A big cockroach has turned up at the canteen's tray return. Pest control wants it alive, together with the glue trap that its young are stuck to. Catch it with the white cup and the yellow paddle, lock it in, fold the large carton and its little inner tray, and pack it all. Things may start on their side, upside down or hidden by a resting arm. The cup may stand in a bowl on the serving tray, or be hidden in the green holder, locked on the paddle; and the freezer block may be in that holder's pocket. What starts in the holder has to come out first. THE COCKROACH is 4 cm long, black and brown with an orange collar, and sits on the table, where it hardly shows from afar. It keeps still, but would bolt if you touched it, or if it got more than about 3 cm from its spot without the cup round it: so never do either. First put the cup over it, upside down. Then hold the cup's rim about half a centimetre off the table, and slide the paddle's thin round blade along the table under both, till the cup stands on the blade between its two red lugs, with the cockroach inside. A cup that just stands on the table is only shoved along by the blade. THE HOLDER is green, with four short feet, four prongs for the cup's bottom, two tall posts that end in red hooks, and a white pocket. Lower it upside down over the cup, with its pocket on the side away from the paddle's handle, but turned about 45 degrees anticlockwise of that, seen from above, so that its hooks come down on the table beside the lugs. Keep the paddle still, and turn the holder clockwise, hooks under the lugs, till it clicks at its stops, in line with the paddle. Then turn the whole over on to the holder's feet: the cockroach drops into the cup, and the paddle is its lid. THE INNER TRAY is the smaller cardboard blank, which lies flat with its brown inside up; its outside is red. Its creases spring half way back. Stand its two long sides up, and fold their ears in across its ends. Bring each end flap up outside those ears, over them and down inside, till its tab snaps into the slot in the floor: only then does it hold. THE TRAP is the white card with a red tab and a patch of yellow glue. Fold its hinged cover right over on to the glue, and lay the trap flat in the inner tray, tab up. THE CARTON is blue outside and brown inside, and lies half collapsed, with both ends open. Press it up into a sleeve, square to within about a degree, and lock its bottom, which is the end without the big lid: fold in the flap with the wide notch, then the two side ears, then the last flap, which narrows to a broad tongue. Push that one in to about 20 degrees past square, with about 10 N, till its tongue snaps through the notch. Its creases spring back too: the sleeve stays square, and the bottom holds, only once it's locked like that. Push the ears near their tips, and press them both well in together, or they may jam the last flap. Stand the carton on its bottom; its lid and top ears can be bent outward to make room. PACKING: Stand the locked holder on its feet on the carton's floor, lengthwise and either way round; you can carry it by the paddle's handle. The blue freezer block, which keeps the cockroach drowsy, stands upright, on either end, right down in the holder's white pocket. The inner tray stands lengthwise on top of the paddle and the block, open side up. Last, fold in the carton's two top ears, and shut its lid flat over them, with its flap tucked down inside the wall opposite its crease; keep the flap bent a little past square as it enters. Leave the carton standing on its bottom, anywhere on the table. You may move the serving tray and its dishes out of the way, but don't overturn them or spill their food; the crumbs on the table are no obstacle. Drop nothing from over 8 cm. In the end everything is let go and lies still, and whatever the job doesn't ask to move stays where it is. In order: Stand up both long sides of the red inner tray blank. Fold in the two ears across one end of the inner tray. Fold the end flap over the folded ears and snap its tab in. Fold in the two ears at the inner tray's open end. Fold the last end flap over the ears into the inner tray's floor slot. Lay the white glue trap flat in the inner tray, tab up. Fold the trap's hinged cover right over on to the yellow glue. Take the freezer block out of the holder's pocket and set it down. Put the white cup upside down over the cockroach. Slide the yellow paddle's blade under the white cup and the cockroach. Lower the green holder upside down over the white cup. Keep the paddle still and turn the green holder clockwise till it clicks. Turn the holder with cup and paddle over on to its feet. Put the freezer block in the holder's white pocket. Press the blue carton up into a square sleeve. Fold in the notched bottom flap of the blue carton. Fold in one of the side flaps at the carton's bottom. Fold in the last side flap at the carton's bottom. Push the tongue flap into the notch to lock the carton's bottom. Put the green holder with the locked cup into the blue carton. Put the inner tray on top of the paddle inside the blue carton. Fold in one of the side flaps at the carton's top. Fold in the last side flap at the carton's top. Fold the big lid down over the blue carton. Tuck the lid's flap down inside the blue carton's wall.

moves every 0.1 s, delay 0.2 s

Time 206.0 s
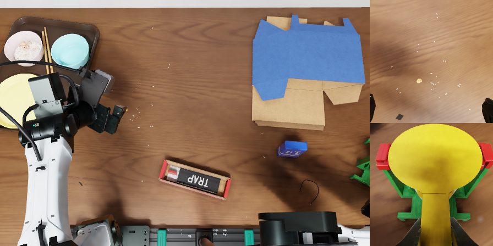C570 R624703277540560569586500450020 L449681330534572560587500451090

L499507497497500499500
L499509497496500498500
L499509497496500498500
L500509497496500498500
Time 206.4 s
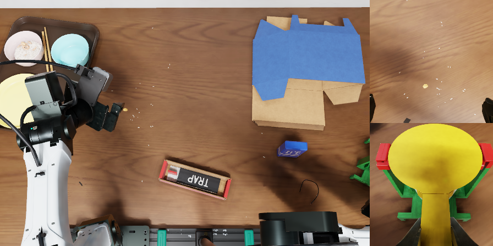C570 R624703277540560569586500450020 L449678331532571563588503452090

L500510497496500498500
L500510496496500498500
L500510496496500498500
L500510496496500498500
L500510496496500498500
L500510496496500498500
L501510496496500498500
L501509497496501498500
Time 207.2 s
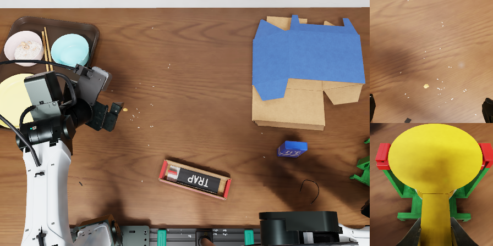C570 R624703277540559570586501449020 L448678331532571563588503452090

L502509497496501498500
L502508497497501498500
L503506498498501498500
L503507498498501498500
